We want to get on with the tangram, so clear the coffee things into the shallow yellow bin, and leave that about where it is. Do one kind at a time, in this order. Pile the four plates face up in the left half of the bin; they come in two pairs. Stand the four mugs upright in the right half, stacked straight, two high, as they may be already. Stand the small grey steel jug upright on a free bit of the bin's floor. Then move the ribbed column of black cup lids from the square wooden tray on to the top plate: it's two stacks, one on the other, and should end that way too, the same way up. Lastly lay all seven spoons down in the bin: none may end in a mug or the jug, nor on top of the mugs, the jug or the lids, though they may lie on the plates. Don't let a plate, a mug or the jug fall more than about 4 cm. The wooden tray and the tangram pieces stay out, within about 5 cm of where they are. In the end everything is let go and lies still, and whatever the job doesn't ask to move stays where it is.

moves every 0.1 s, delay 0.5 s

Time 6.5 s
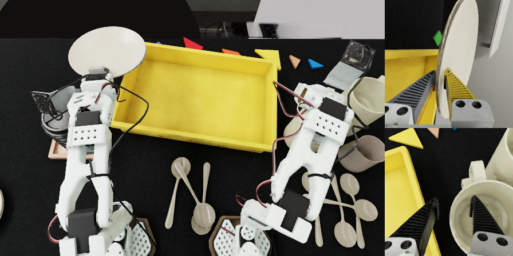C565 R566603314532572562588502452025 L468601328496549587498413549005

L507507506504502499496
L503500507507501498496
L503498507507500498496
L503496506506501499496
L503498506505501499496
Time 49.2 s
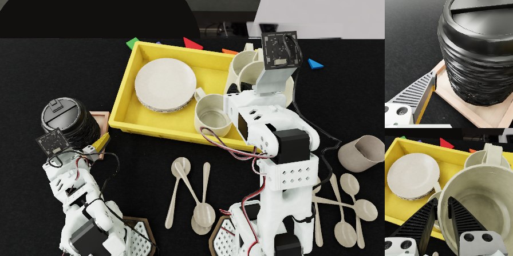C565 R520583306481559579597501523004 L436627297441546566579515560097

R500515507
R499503502
R500497501
R500496501
R500497501
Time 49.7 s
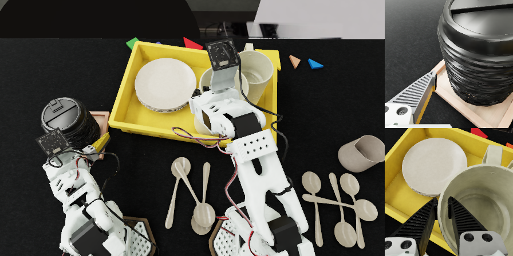C565 R510600315474565571594501533003 L436627297441546566579515560097

R500497501
R500497501
R500498500
R500498500
hold
hold
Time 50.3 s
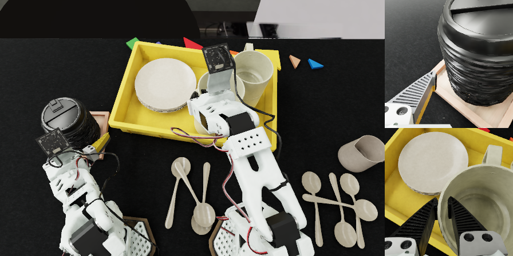C565 R510601315474566570594501533003 L436627297441546566579515560097

R498507499501498500498
R496515497501497499498
R497517496
R498515498
R498508499499499499515
R498504498499499499515
R498502499499499499511
R499504499
R499505498497499499500
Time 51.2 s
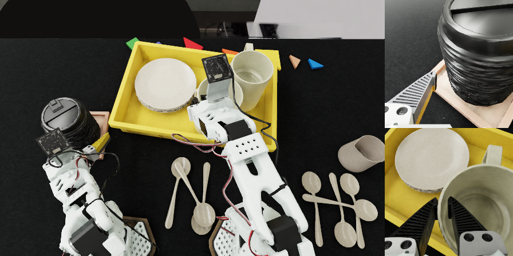C565 R510607315474565571594501533003 L436627297441546566579515560097

R499505498497499499500
R499503499
R499503499
R499502499
R500502499
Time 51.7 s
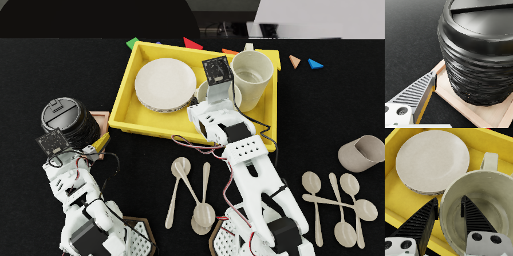C565 R510606315473563573594501534016 L436627297441546566579515560097

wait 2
R498499498498499499500
R497496496496498498500
R500484498499500499508
R505474501501502500508
R520477500500509500505
R534484498499514500500
R551494494498523500500
R561499491498528500500
R564506487496531500500
R563509485496532500500
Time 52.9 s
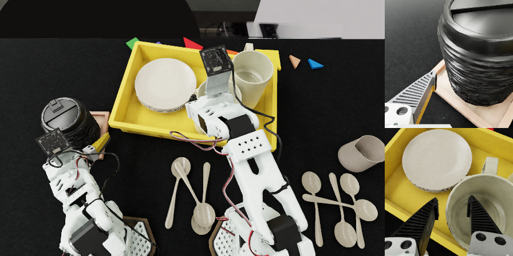C565 R511600313475568569595501533023 L436627297441546566579515560097

R563511485497532501500
R562512485498532501500
R562512484498531501500
R562513483497530502500
R562512482497528502500
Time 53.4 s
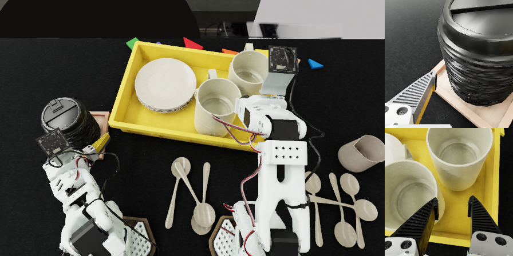C565 R540600309509573568599502485023 L436627297441546566579515560097

R562510482498526502500
R561510480498524502500
R560511478498523503500
R559512477498521502500
R556514477499518502500
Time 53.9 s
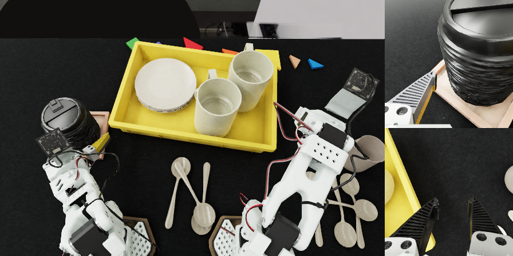C565 R571607300539578550578502437023 L436627297441546566579515560097

R540517482499513501500
R525518488500508499500
R512509494501504499500
R505501496
R503497498
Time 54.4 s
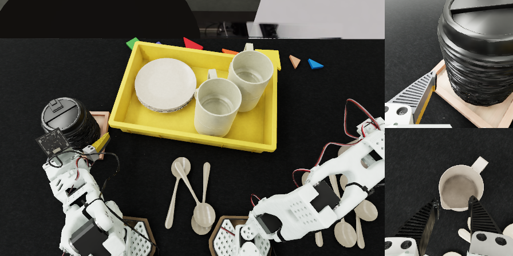C565 R602613291551580531549502413023 L436627297441546566579515560097

R503498498
R502499498
R502499497
R502499497
R501499499
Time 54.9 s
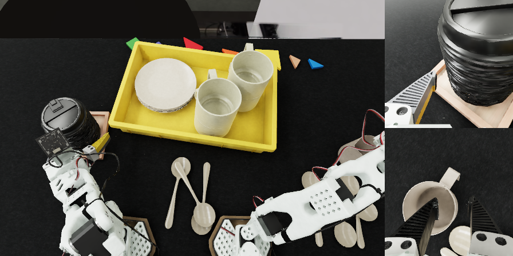C565 R607618288551581527544502410023 L436627297441546566579515560097

hold
hold
R500509500
R500519499499499501500
R498522498
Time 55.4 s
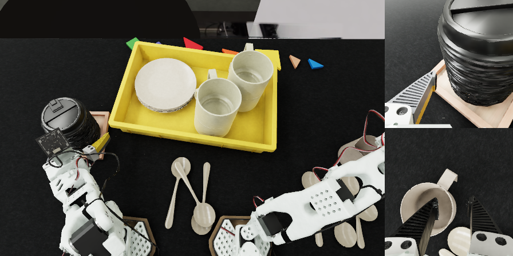C565 R608618287552581527543502410023 L436627297441546566579515560097

R499520499
R500516495499501501500
R501510493499502501500
R500504495499501501477
R500502498499500501477
R499503499499500501487
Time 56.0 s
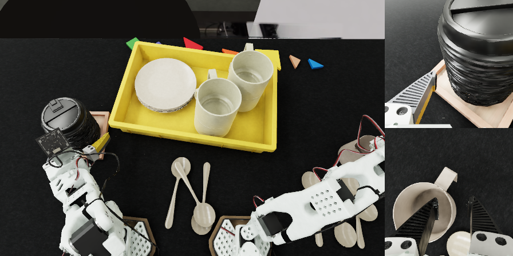C565 R608624288554580527543502410023 L436627297441546566579515560097

R499503500
R499502500
R499502500
R499502500
R499502500
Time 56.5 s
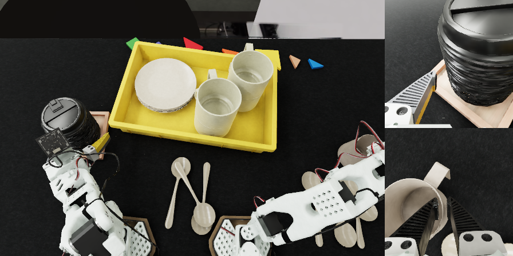C565 R609626286554580526541502409003 L436627297441546566579515560097

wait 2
R500489500
R501477500501500499499
R495474504501498497499
R489473509502495496499
R473472515502490495499
R458473522502484495499
R453469524502481495499
R455464524503481494499
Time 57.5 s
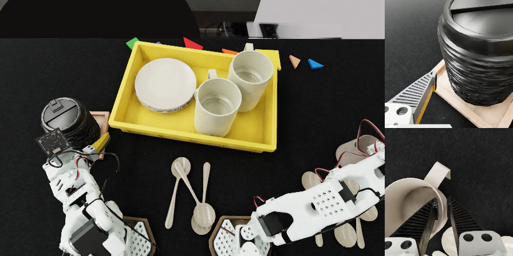C565 R607624285550583524541502409002 L436627297441546566579515560097

R455462522504480494499
R455462521504479494499
R455460520505478494499
R454460520505477494499
R454466519506476494499
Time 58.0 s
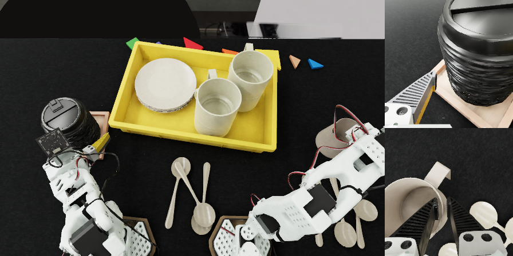C565 R588612294545582536562500422002 L436627297441546566579515560097

R453475517505475495499
R460494514503478497499
R467507512503482498499
R475529508500487499499
R481541507500489499499
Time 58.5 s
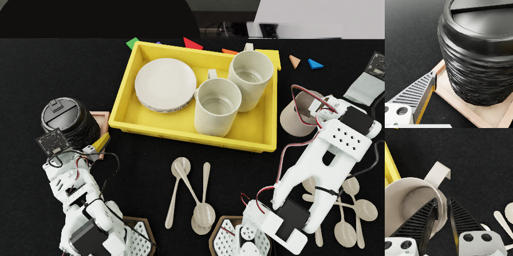C565 R565598304531579552588498452002 L436627297441546566579515560097

R488542504499493499499
R493536503500496500499
R497523502
R498517500
R498510502
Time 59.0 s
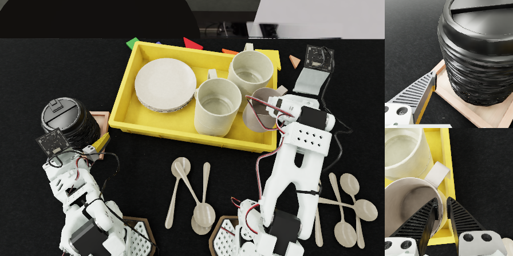C565 R550609309516581556598495479002 L436627297441546566579515560097

R498508502
R499503502501499500514
R499499502501499500511
R498498501501499500508
R498499501
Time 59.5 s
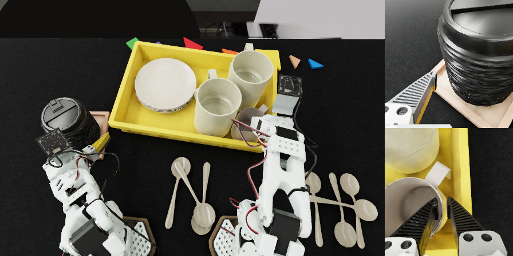C565 R548623309515582556598495481002 L436627297441546566579515560097

R499498502
R499497502
R499498501
hold
hold
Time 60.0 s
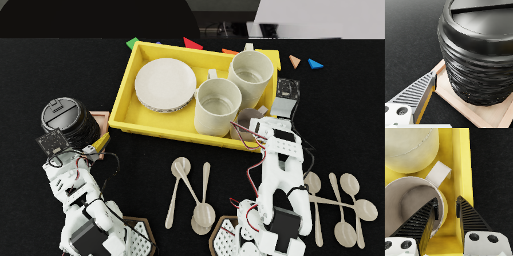C565 R548624309515581557598495481012 L436627297441546566579515560097

R498489501 L498501506503501503500
R497479501500499500500 L496504511506502505500
R502475500500502501510 L496508511506502506500
R508477496499506502510 L495510509507501506500
R519491487495517506507 L496510509505501505500
R528505479490526510500 L496508510505502504500
R535517468487535513500 L497504511505502503500
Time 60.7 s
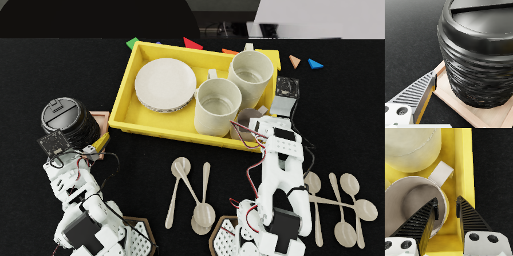C565 R547620310514581557598495483012 L435628298439542568578516561097

R539525461487543516500 L498502511503502503500
R538522457489547516500 L499499508502502502492
R536517456492549515500 L500499503501501501492
R534507456494550514500 L501499502501501500473
R531502453493550515500 L501499502501501500478
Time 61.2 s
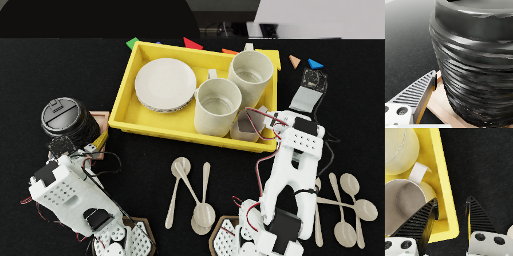C565 R557618302519589541588503453021 L432632303437530572577516561097

R527499457494545515500 L501499502501501501486
R522499460494541515500 L500499501500501500487
R515507473496527510500 L500499501500500500487
R510514486499514504500 L500500501500500500487
R504510494499506502500
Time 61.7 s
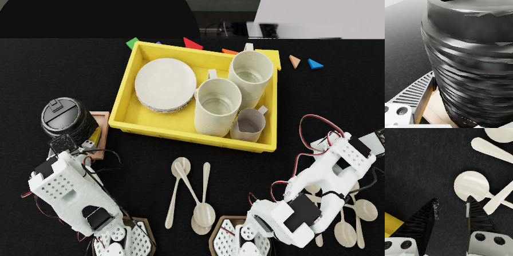C565 R574625279513598511519508402021 L432632304437527573578517560082

R501503497500503501500
R501500498
R501500498
R501500498
R501500498
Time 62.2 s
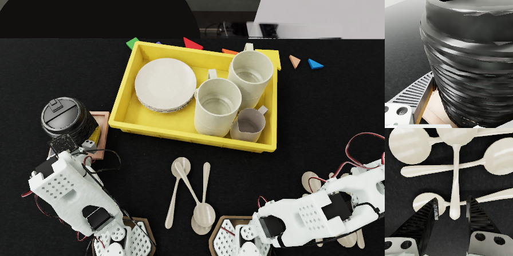C565 R580628268500600502479502402021 L432632304438527573578517560082

hold
hold
hold
hold
hold
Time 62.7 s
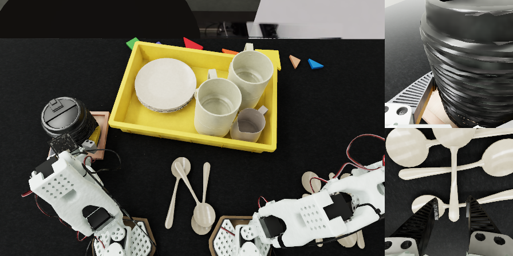C565 R581628268500600502478502403021 L432632305438527573578517560082

L500492500501500501490
L500483501
L499479501502500502490
L499481501
L500489500
L500496499
hold
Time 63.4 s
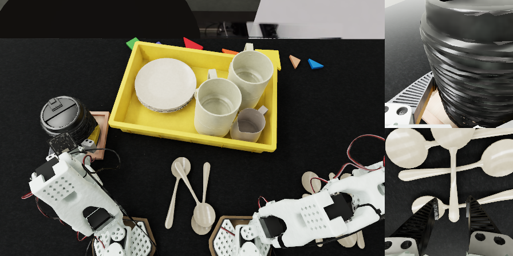C565 R581628268500600502477502403021 L432630305438527573578517560082

hold
hold
L499485504501501501490
L499471509502502501490
L504463522503507502490
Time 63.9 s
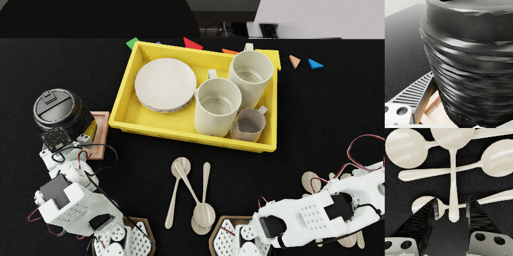C565 R581628267500600502477502403021 L432625305438526574578517560082

L508462533503511503490
L518466537504515503490
L526471537504516502490
L535479533503518501490
L539484529502518501490
L543491524501518501490
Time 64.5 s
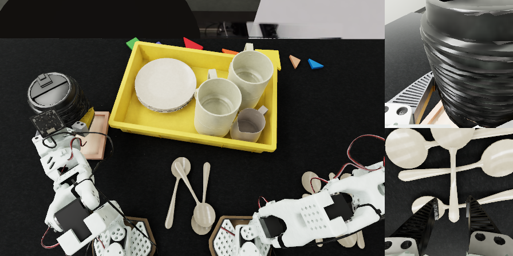C565 R581628267500600502477502403021 L434614313445526579583517552082

L546494522502518501490
L547502519500518500490
L547506517500517500490
L544514518499516500490
L540519520500514500490
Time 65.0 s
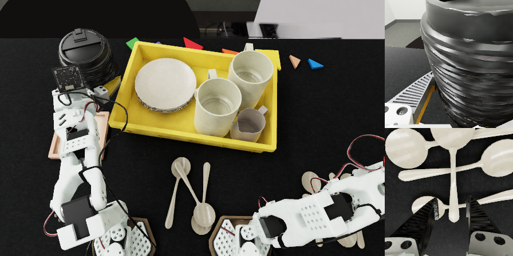C565 R581628267500600502477502403021 L452604329472521594595517524082

L528527518500509500490
L519532516500506500490
L508527509
L502517504
L499511502
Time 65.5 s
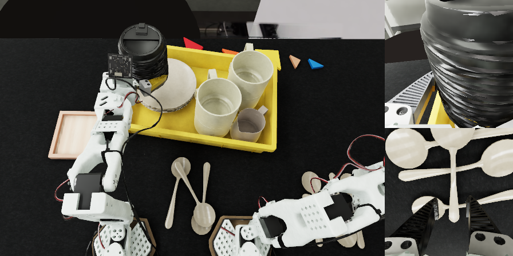C565 R581628267500600502477502403021 L476611339501525597598517494081

L499511501
L499506501501500500526
L500501501500500500526
L499501500500500500520
L499501500500500500505
